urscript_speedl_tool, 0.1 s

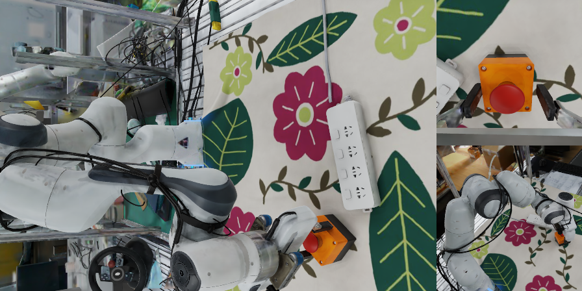R -536 612 -201, -2 100 1, -59 -1 -81, 79. Camera 673, -83 56 0, 56 83 0

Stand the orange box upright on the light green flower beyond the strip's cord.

speedl(in_tool([0.000, 0.001, 0.026, 0.00, 0.00, 0.00]), a=5)
rq_move(0)
